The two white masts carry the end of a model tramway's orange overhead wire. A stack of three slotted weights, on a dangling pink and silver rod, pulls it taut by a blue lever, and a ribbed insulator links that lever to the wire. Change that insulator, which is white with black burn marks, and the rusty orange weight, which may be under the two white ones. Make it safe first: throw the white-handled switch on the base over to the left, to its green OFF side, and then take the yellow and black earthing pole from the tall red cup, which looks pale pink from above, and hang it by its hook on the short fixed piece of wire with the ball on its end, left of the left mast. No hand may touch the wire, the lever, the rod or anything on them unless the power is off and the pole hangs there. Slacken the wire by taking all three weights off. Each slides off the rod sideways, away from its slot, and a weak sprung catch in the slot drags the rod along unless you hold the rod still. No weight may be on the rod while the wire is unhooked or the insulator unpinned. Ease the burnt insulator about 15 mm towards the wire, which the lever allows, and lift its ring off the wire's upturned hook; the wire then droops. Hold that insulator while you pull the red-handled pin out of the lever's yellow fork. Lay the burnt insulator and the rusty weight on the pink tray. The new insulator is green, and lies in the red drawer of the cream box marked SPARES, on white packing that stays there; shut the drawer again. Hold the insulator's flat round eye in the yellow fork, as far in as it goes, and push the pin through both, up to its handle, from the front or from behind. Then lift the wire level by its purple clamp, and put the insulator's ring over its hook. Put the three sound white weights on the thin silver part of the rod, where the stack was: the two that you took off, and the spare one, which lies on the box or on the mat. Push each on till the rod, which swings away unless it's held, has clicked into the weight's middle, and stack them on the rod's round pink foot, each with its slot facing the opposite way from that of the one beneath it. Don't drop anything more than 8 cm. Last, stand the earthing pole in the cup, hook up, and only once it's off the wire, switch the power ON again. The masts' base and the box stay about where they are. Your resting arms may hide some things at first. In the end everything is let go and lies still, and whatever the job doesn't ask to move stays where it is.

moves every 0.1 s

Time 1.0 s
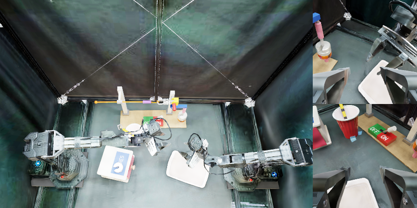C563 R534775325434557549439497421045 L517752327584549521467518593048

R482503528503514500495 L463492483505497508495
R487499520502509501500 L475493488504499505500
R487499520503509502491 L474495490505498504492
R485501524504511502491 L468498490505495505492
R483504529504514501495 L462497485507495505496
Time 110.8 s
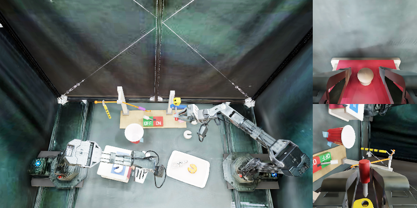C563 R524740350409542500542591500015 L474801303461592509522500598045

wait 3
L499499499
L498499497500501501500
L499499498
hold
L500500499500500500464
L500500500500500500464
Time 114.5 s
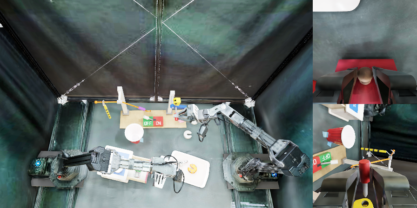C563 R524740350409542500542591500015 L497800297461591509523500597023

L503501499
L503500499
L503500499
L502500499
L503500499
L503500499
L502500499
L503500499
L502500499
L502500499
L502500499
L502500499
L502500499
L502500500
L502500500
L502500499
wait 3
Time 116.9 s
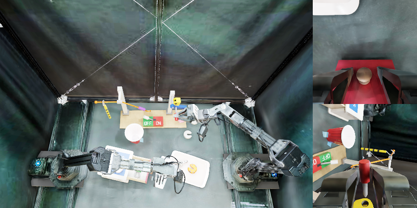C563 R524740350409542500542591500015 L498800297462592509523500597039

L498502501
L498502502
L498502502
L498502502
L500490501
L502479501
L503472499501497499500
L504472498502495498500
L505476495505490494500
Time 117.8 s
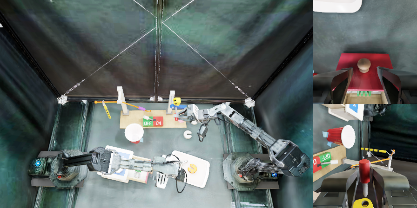C563 R524740350409542500542591500015 L500793296462592509519498598039

L505479494508486490500
L504480492510484488500
L501481491510483488500
L498483492510483489500
L496485492510482489500
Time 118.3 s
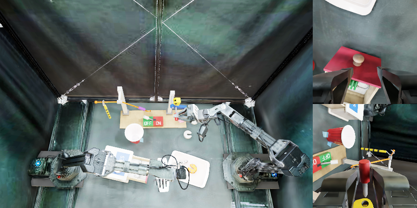C563 R524740350409542500542591500015 L501787292474596514492483598039

L494486492510482490500
L492487492510482490500
L490488492510482490500
L488489492510482490500
L486490493510482491500
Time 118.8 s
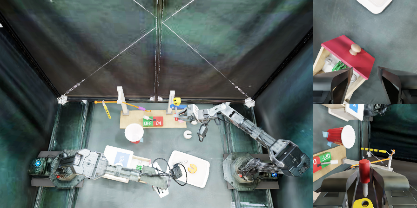C563 R524740350409542500542591500015 L497783287483596522461473588039

L484491493510482491500
L483493493510482491500
L482493494510482491500
L481494494510482491500
L479495494510482491500
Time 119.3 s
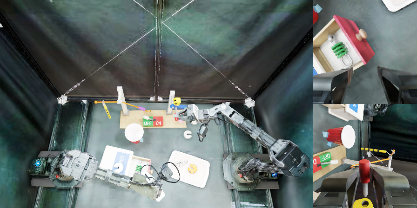C563 R524740350409542500542591500015 L490781282488594531433469568039

L478495495510482490500
L478495495510483490500
L478496497510483490500
L479496498510484490500
L485497500507489493500
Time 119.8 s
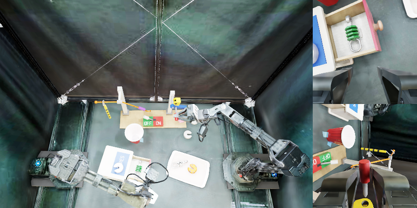C563 R524740350409542500542591500015 L482780278493591540414474543039

L487497501506491494500
L488498502506491494500
L488498502506491494500
L489498501505493495500
L490498501504493495505
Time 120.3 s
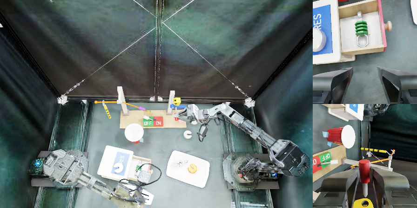C563 R524740350409542500542591500015 L478779276496590544407481530040

L490498502504493495505
L490498502505493495500
L491498503504494496500
L493500504503497498500
L495500505
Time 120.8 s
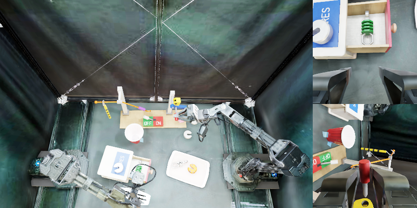C563 R524740350409542500542591500015 L476778275498589546403486522044

L497501505
L497500505
L497500505
L497500505
L497501505
L497501505
L498500504
L498500503
L498500503
L498500503
L499501502
L499501502
L499501502
L499501502
L499501502
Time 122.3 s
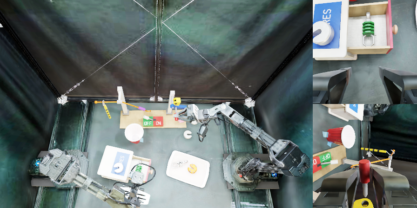C563 R524740350409542500542591500015 L475779276498588547403486522044

L498501502
hold
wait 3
L502501512
L505503523
L508505534500500499500
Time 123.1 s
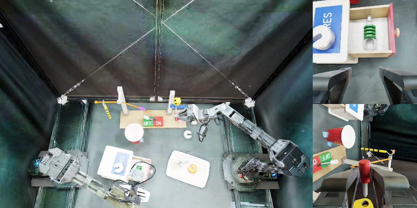C563 R524740350409542500542591500015 L475780280498588548404485522044

L510505538499500498500
L507503527
L506503523
L505503522500501499500
L506503522
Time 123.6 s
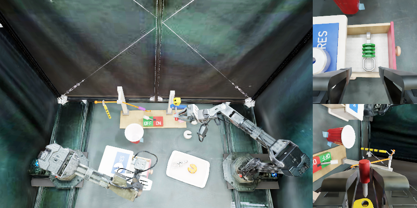C563 R524740350409542500542591500015 L478781291499588548403487522044

L504502519
L504502515
L504502513500501499500
L503502512
L503501511
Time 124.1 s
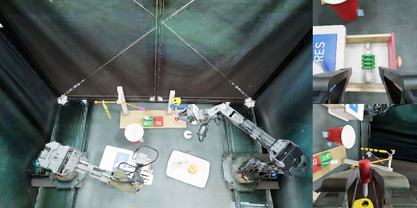C563 R524740350409542500542591500015 L479782297501588548403488522044

L503501511
L503501511
L503501511
L502501508
L502500504
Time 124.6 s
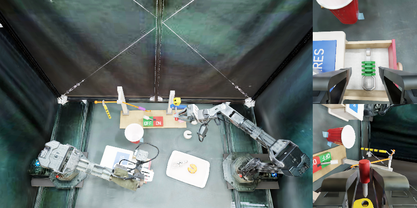C563 R524740350409542500542591500015 L480783300500588548403488522044

L502499503
L501500502
L501500502
L501500502
L501500502
L501500502
L501500502
L501500502
L501500502
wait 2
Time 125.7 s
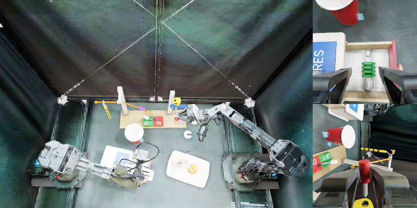C563 R524740350409542500542591500015 L480783301500588548403488522044

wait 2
L501503500
L501506500
L501509500
L500508500
L499509500
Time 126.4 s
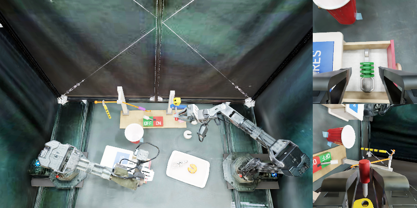C563 R524740350409542500542591500015 L481783301502588547403490523044

L499511500
L499513501
L499511500
L499512501
L499513501
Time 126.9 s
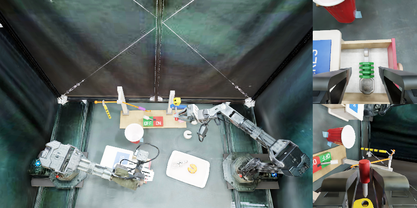C563 R524740350409542500542591500015 L481786301502588547403490523044

L499514501
L499511501
L499511500
L499512500
L499514500
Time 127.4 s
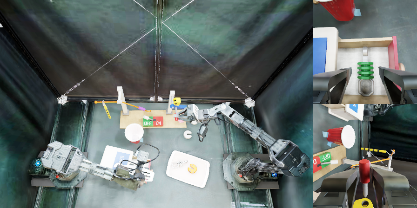C563 R524740350409542500542591500015 L481789301502588547403490523044

L498511500
L499511500500500501494
L499512501500500501494
L498512500
L498512501500499501495
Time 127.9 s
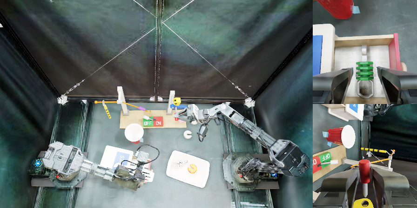C563 R524740350409542500542591500015 L481792301503588547403490524037

L498513501
L498513501
L499510501
L499507500
L498506500
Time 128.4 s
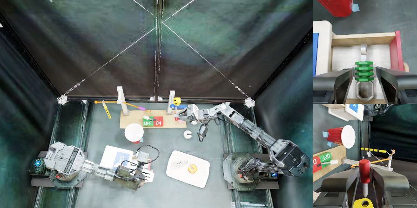C563 R524740350409542500542591500015 L481794301503588547403490524034

L498505500
L498505500
L498505500
L498505500
L498505500
L499503500
hold
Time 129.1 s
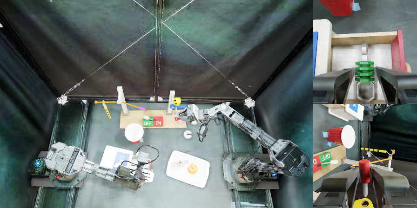C563 R524740350409542500542591500015 L481795301501588547403489523034

hold
hold
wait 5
L500500500500500500482
L500500500500500500482
L500500499500501500486
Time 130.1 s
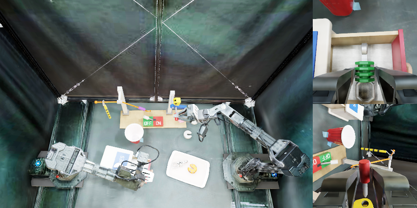C563 R524740350409542500542591500015 L481795301501588547403489523031

L500500500500500500486
L500500500500500500486
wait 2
L500491500
L500483500
L502469500
L504456499
L504462499
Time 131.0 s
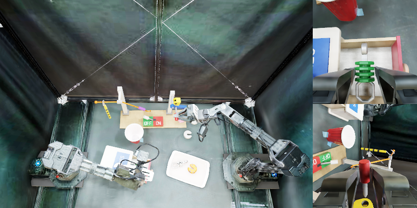C563 R524740350409542500542591500015 L480788301499588548404487523030

L510465507498504498490
L515465514497509499490
L517466518497508498490
L518468523496510498490
L520470526496513498490
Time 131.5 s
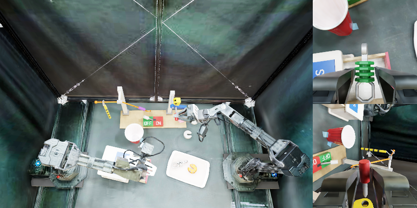C563 R524740350409542500542591500015 L485777308504589545408485537030

L521470529496513498490
L521469530496514497490
L521468531496515497490
L519469529496514496490
L518469531497514496490
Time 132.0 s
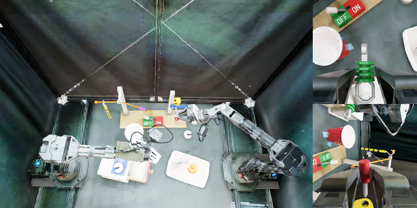C563 R524740350409542500542591500015 L492769322511592538419486557030

L517468531497516496490
L516469528498514495490
L516469529498515494490
L516468531498517494490
L514471527499514494490
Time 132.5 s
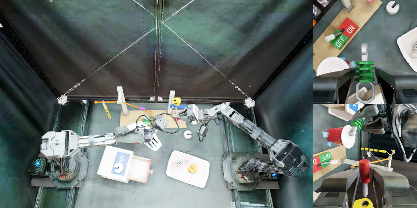C563 R524740350409542500542591500015 L497760335521593531436489576030

L513472529499514494490
L514471530500517493490
L512476525500514494490
L512478528500514494490
L514477529500518493490
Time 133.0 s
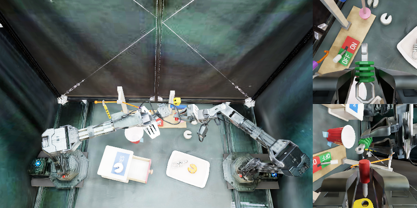C563 R524740350409542500542591500015 L501753346531592524456492589030

L512480522501513493490
L511479525501513493490
L514478527502518492490
L515477532503521491490
L513477534503519490490
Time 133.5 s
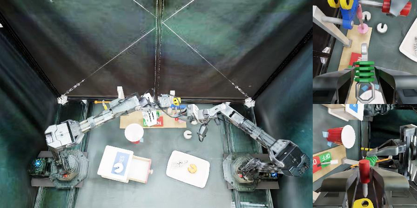C563 R524740350409542500542591500015 L505747359543589516481491598030

L510482523502512491490
L511483517502510492490
L512484516502510492490
L512484515502510492490
L508487511501506494490
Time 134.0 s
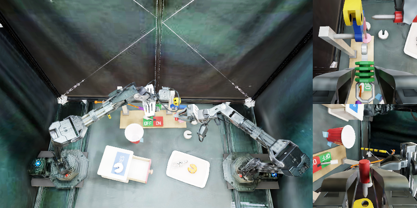C563 R524740350409542500542591500015 L508745367551585511496490599030

R500500501 L509487508501503495490
R500499502 L511489504501502496490
R500499503 L512488504501502496490
R500498504 L511488504501502496490
R501498505 L510488504501502496490
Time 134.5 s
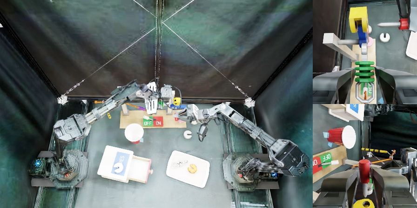C563 R524741350409542499542591500015 L511745369552585510498489599030

R501497507500500500490 L507488503501501496490
R500497509 L505489502501501496490
R500496508 L503488501501501496490
R500497506 L503488500501501497490
R500497503 L503488500501501497490
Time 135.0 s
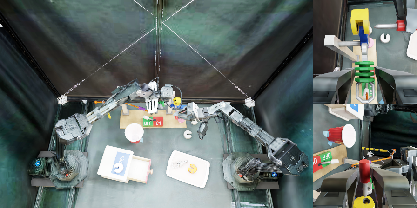C563 R525741351410543499543590500015 L512744370552585510499489599030

R500497503 L503488500501501496490
R500497503 L503489501501500496490
R500497503 L503489500501500496490
R500497503 L503489500500500497490
R500497503 L502489500
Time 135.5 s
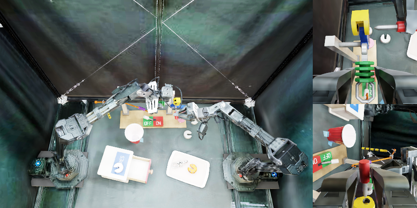C563 R524741352410543499543590500015 L512744370552585510499489599030

R500497503 L502489500500501497490
R501497502 L503489500501501497490
R500499502 L503489500501500496490
R500498502 L503489500501500496490
R500498502 L503488500501500496490
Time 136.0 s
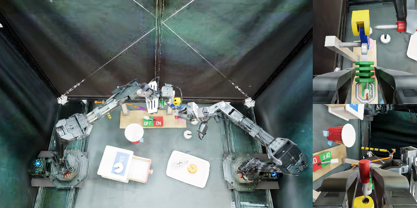C563 R524740352410543499543590500015 L512744370553585510499489599030

R500498502 L502489499501500497490
R500498502 L502489499501501497490
R500498502 L502489499501501497490
R500498502 L502489499500501497490
R501498501 L502489499500500497490
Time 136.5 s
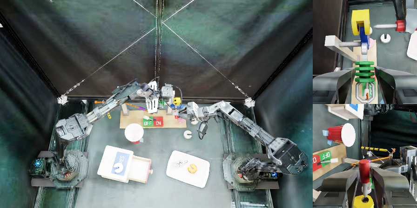C563 R524740352409542499542591500015 L512744370552585510499489599030

L502489499500500497490
L503489500501500496490
L503489500501501496490
L503488500501501496490
L502489499501500497490
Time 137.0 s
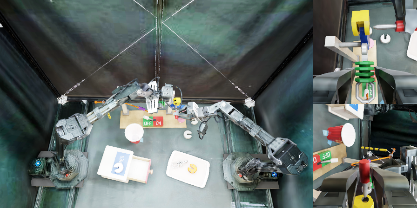C563 R525740352410543499543590500015 L512744370553584510499489599030

L502490499
L502489499500501497490
L502489498500501497490
L502489499500500497490
L503489500501500496490
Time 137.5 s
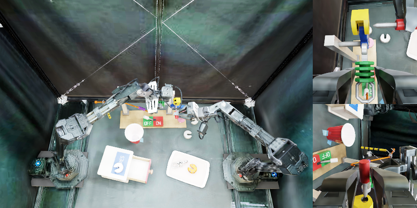C563 R525740352409542499542591500015 L512744370552585509499489599030

L504483499501501495490
L506476498501501493490
L505477498501501494490
L504481498501501495490
L502484499501500496490
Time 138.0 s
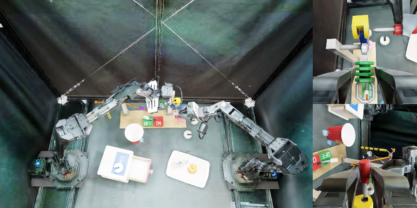C563 R525740352409542499542591500015 L512742370554584509499489599030

L502485499501500496490
L502488499501500496490
L501491500501500497490
L500494500501500498490
L499496500501500499490
L500495500
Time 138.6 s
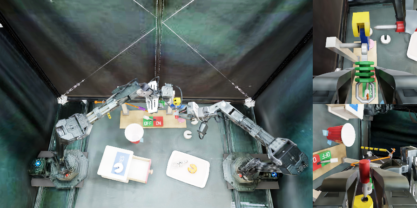C563 R525740352409542499542591500015 L512744370553584510499489599030

L501491499
L502491498
L502490499500501497490
L502491498
L501491499
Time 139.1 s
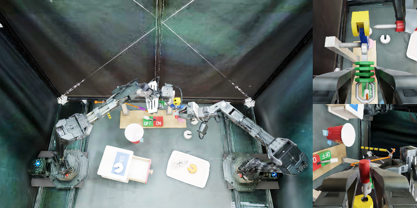C563 R525740352409542499542591500015 L512744370553584509499489599030

L501491500
L502491499
L501491500
L501491500
L501491500
L501491500
L501491500
L502491500
L501491500
L502491500
L502491500
L502491500
L502491500
L502491500
L501492500
L500494500
